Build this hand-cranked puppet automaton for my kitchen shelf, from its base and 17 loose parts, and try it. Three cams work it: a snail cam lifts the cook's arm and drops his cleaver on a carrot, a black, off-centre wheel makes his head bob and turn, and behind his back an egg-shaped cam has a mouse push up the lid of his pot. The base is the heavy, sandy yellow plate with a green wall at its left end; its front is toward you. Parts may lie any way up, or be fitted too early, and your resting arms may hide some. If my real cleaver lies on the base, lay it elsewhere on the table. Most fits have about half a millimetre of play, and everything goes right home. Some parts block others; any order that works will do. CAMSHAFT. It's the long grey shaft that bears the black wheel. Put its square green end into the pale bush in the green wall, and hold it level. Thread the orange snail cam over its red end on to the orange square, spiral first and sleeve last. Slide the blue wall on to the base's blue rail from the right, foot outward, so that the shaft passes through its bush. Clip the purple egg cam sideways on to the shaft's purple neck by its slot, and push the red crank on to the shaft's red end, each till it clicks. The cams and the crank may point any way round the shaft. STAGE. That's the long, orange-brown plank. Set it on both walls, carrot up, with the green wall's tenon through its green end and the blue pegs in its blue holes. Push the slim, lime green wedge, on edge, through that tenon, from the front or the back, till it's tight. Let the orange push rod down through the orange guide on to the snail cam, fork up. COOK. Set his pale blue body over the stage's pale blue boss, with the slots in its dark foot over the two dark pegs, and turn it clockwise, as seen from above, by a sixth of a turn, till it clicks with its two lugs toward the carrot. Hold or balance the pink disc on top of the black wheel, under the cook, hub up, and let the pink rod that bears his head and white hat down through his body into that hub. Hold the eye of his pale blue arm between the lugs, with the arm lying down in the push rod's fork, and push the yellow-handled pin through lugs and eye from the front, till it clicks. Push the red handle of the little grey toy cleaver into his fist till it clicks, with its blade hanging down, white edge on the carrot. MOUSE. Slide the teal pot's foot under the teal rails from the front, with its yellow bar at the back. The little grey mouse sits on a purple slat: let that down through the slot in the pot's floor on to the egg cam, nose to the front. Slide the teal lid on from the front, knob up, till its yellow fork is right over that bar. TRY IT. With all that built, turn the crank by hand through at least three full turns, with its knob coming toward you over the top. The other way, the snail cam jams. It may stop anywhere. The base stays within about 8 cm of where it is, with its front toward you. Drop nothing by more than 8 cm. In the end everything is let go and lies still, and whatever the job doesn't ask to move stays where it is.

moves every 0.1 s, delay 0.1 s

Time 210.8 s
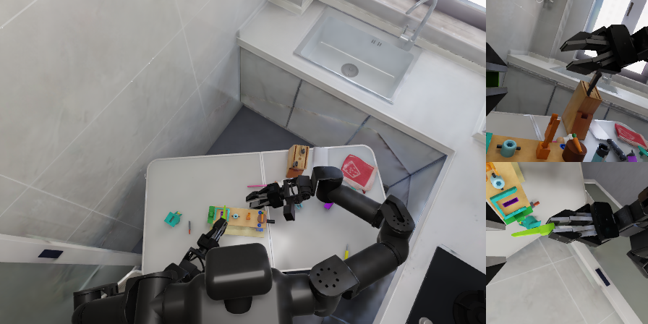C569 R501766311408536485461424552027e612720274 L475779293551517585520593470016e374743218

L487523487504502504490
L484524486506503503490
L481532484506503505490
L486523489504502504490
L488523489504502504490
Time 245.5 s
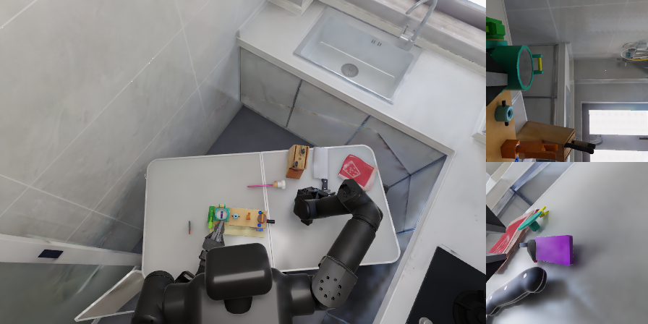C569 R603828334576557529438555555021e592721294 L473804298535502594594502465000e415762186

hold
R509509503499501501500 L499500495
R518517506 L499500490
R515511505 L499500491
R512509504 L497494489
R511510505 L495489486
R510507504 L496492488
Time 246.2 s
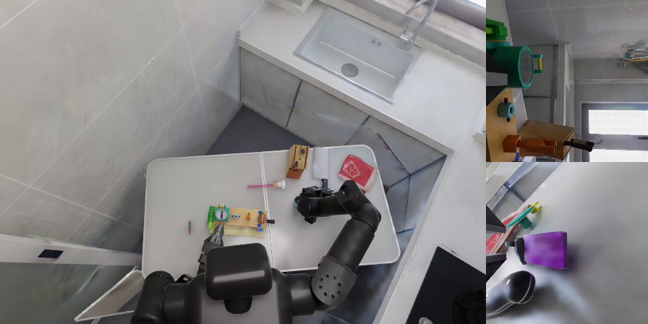C569 R610834337576559528437555556021e592724294 L472801293534502594594502466000e414760184

R504504502 L497491493
R501502502 L497488495
R501502502 L498489496
R501501502 L498492496
R500501502 L498493497
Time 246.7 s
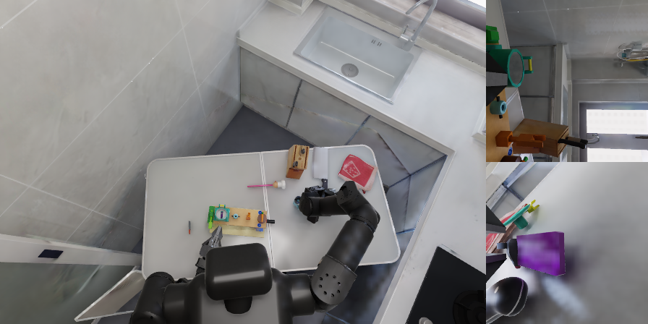C569 R612835337576558528438555556021e592725293 L471797291534502594594501466000e412756181

R500501502 L499494497
L499494497
R500501501 L499494497
L498496498
R499501501500500500479 L499498499
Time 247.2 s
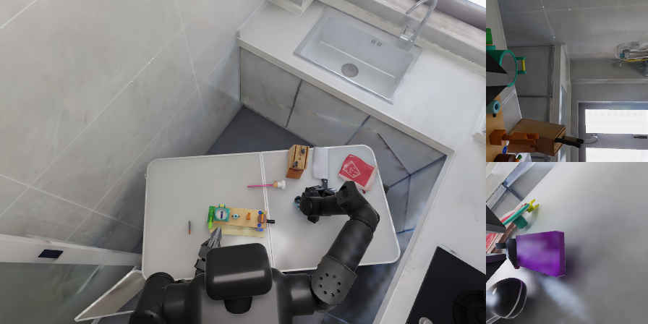C569 R613836337576558528438555556021e592726293 L471793290535502594594501465000e411754179

R499500501500499500479
R499500502500499500488
R499500501500500500495
R500500501500500500495
R500500500500500500495
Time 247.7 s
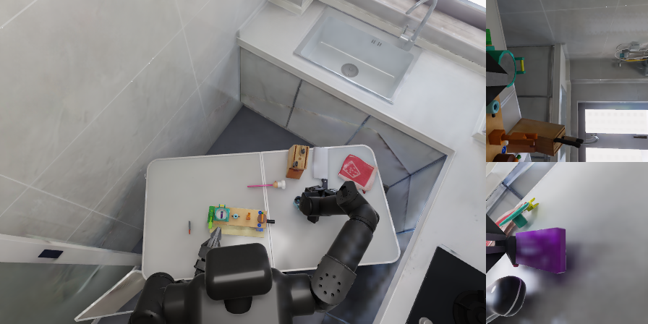C569 R613836337576559528437555555006e594724292 L471793290534502594594502465000e410754179

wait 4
R496491500501494504495
R491482500502487508495
R489479498503485509495
R486481497503485510495
R480481496503485511495
R478480495503485510495
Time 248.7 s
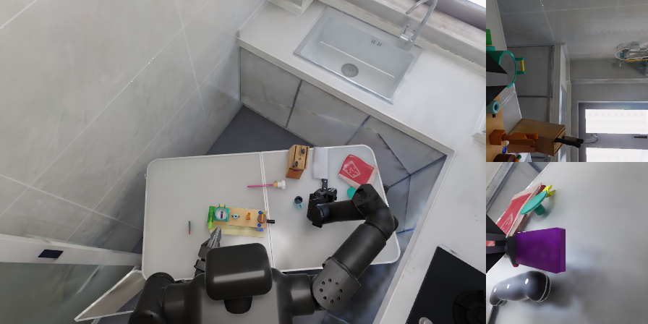C569 R605827337555568549417541537006e603714286 L471793290534502594594502465000e410754179

R473480495503485510495
R472480495502486510495
R482486496501491506495e517493477
R481486497502492505495e516497475
R474483497503490507495
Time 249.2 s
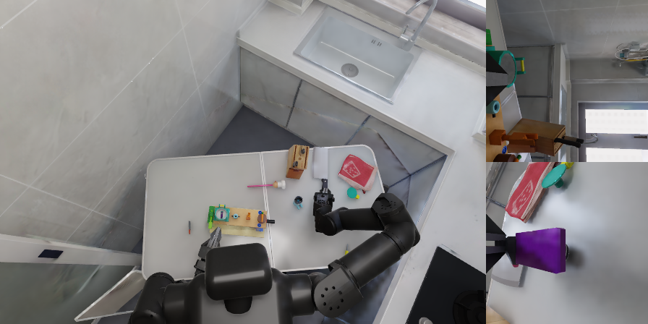C569 R593819335533572561406528518006e612707276 L471793290534502594594502465000e410754179

R474485497502491507495
R476484497502491507495
R471483496502489507495e513500471
R472483495502490507495e513503470
R471482497502491507495
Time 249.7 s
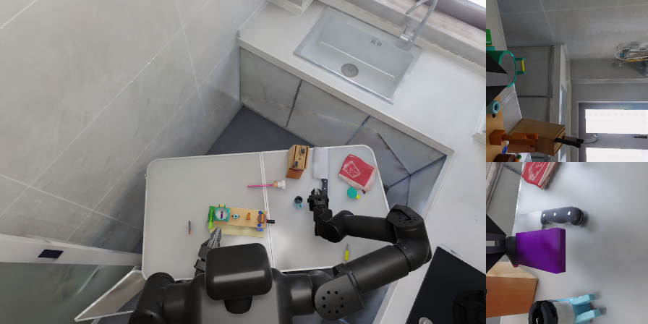C569 R578811333511573568401515500006e618706265 L471793290534502594594502465000e410754179

R468481497502490507495
R467481496502489507495
R468482496502490507495e506505479
R468481496503490507495e505506481
R467481496503490508495
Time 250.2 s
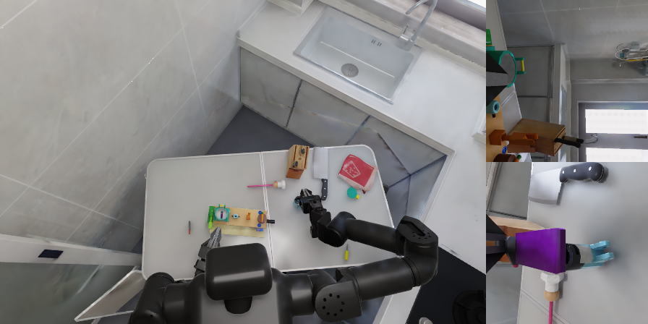C569 R562802331489570570402504481006e621706257 L471793290534502594594502465000e410754179

R479488497501494505495
R479488497501494504495
R472485497502492505495
R466481496503490507495
R478487498502493505495
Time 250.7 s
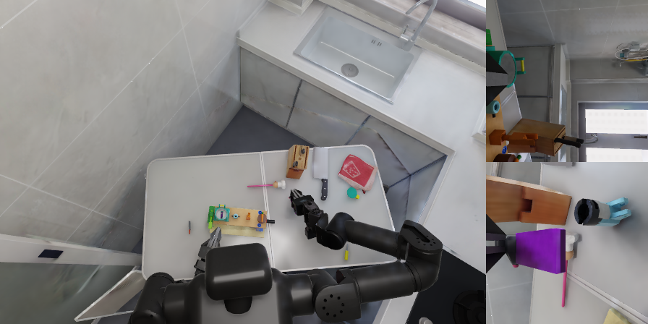C569 R548795328472567569406494467006e622707254 L471793290534502594594502465000e409753179

R479487498501493504495 L499497499499505500500
R472484497502491505495 L497494497497509500500
R466481496502490507495 L495491497497511500500
R478488497502493505495 L498494498498508500500
R478487498502493504495 L498493502498508500500
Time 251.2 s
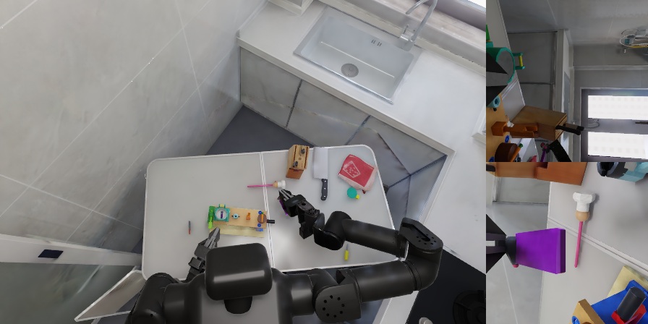C569 R535789326457562565412487454006e621706256 L470791289546505589589500454000e401750181

R471485496502491506495 L498491504497511499500
R465481495502489507495e497500509 L496488506497513500500
R480489497501494504495e499503503 L498493505498508501500
R479489497501493504495 L498490508499508500520
R472487495502490506495 L497488511497511499520
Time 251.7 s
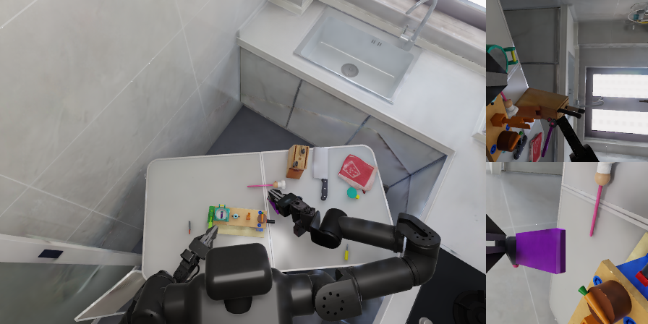C569 R523783324443557560421481442006e620705260 L469788291560510579580495440003e390746188

R469483495502489507495 L495484514498512500517
R469484494502489507495 L496483516497513500506
R467483495503488508495 L495482518496514500500
R472486496502490507495 L495482518498512501500
R474487497502489507495 L496481520498513501500
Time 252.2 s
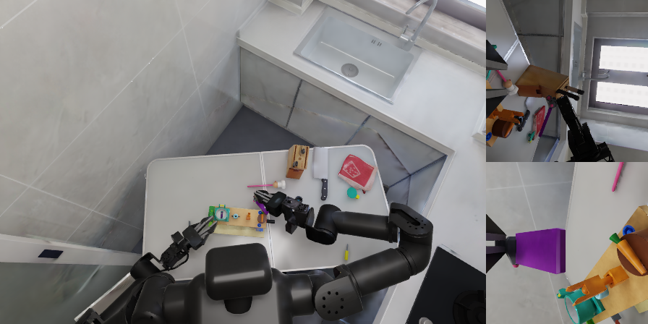C569 R507774321425546548437474427006e617704268 L466780298577515563564490424020e378741200

R470485496502486508495 L496480522497516500500e484495533
R478489498502490506495 L496483519499512500500e490497524
R479489498502490507495e494506511 L495484520498512500500
R476488496502487508495e492507514 L496483521496515500500
R483492498502491506495 L496485519499510501500
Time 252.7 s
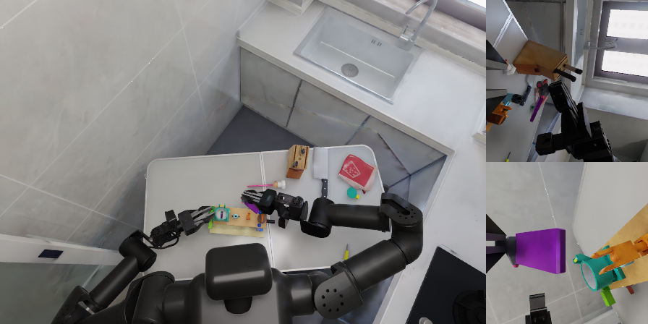C569 R494768319411533531459469414006e613704276 L465772307590518539542483411020e372739214

R486493498502491506495 L499487516498510501500
R485493497502489507495 L501489513496513500500
R487493499503491506495 L499487516499511500500
R490495499502491506495 L501490513498511499500
R491496499502490506495 L503492511497511499500
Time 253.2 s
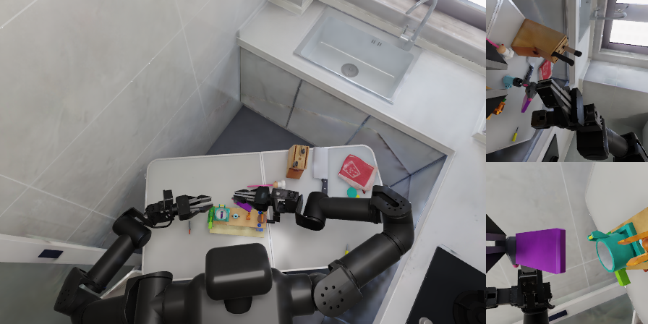C569 R488764317404522516478469408006e608706282 L465768312596519519523478405020e372742227

R493497501502491505495 L503492511498510500500
R495498500501494504495 L503494507498507500500
R497498500501495504495 L504497505498506500500
R498499500501494504495 L506499502498507499500
R498499501501493504495 L507499503498508499500
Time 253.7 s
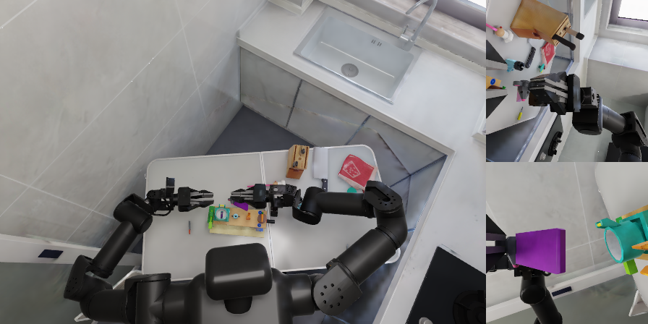C569 R485763316401514503493470405006e605707286 L467766315598519504509474404020e375745236

R498499501501493505495 L507499503498508500500
R498499501501495504495 L505498503498507500500
L503498502499503500500
hold
hold
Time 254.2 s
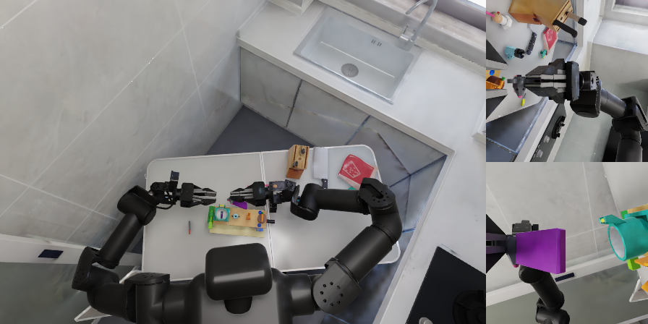C569 R485763316401509496501471404006e603709288 L468765316598519496501471404020e378748242

hold
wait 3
L510503499
L518505498499501499500
L519505497
L511503499
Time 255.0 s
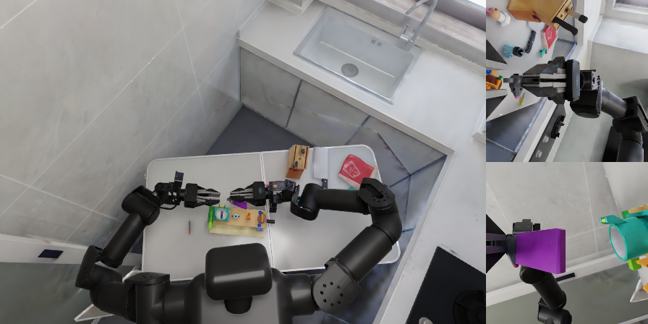C569 R485762316400509496501471404006e603709288 L474767315598519494500471404020e379750243

L508502500
L509502500
L510501499
L508501499
L507501499
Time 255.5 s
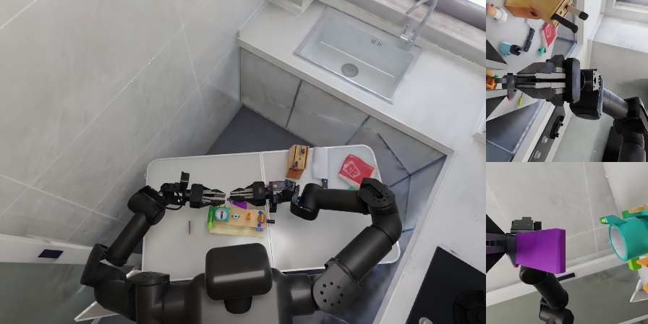C569 R485762316400509496501471404006e603709288 L478768315598519494500470404020e382752244

L507502499
L507501500
L507501500
L504500500500500499480
L501500499500500499480
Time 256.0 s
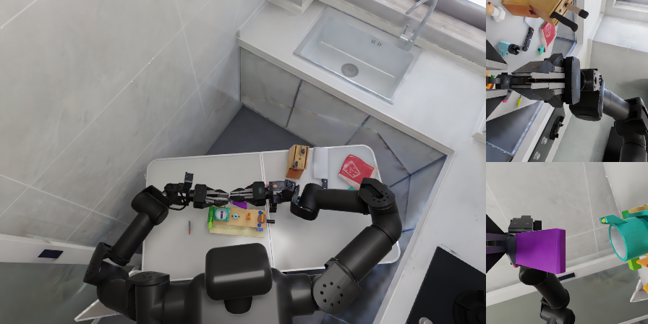C569 R485762316400509496501471404006e603709288 L481768315598518494500470404012e383754245

L500500500500500500488
L500501500500500500495
L500501500500500500495
L500500500500500500495
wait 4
R500500500500500500514
R500500500500500500514
R500500500500500500511
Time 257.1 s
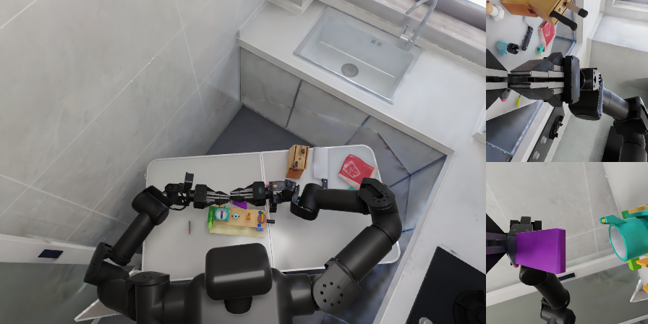C569 R485762316400509496501471404015e603709288 L481768315598518494500470404006e383754245

hold
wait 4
R501500500
R506499500
R512499500
R525499501 L499493500502501505495
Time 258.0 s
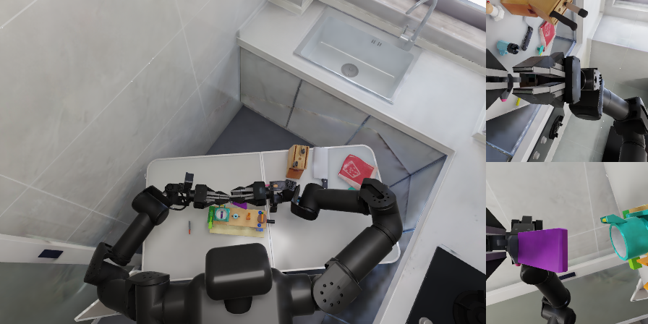C569 R487762317400508496502471404017e605708286 L481768315598518494500470404006e383753246

R534499501 L498485499504502510495
R531499502 L498481499505503510495
R530494502 L497487498505503509495
R532489502 L495493498505503511496
R535487505 L495495497505503512495
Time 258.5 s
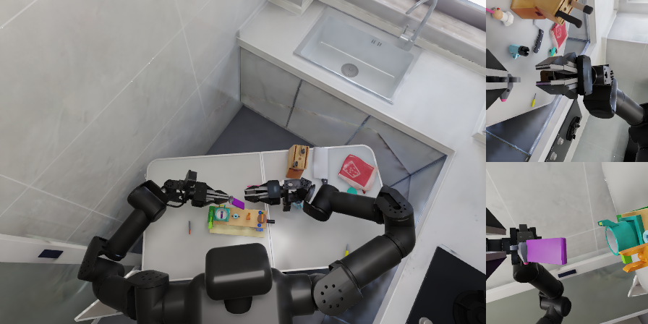C569 R502759317401509495502471404017e612706276 L479763314593535492500476403006e380748250

R522492504 L497495498503502507495
R523496505501500493500e511496478 L496499496503502508495
R531497504501498486500 L493503494505503512495
R528492507503499489500 L494500495505503511495
R527493507503498489540 L494501495504504511495
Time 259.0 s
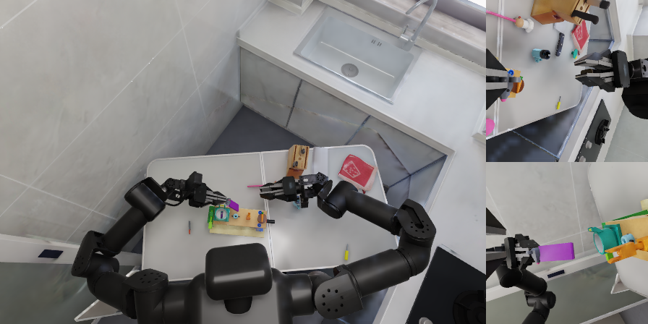C569 R516756319403522494500472404017e618703265 L477763312585552491500483402006e377742254

R533499506501497486540 L492505494505504513495
R529497508502499489540 L494504495505503511495
R529499508502499490521 L494504494504503510495
R533504506501499488510 L493506494504504511496
R534503509501500488500 L494506495505504511495
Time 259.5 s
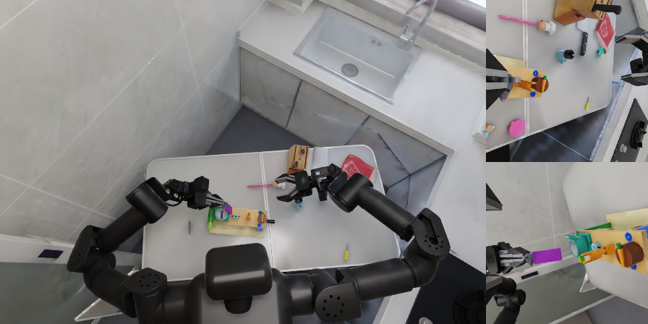C569 R531758321410543489499473404068e621702259 L473766309572568491497489401006e376738258

R533505508501500488500 L495507496505503511495
R535507508501500488500 L495508495504503511495
R537508508500501488500 L496508495504504512495
R522505506500501493500 L498504497503503507495
R521506505500501493500 L500505498503502506495
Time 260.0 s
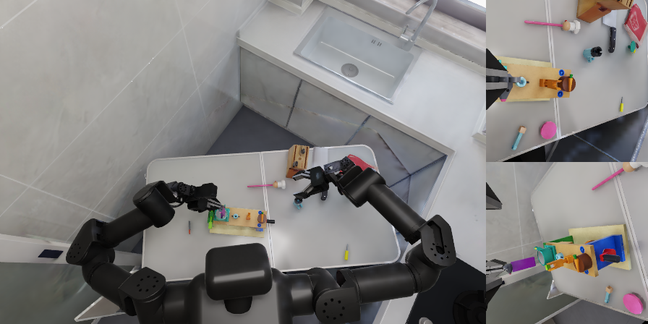C569 R546761325420559490494475403068e622701256 L471769308559581492493495400006e377734263

R529511505500500490500 L498510498503502509495
R535513507500501489500 L499511497504504511495
R522508504500501493500 L499506498503503507495
R522509504500501493500 L500502498501501503495
R529514505499501490500
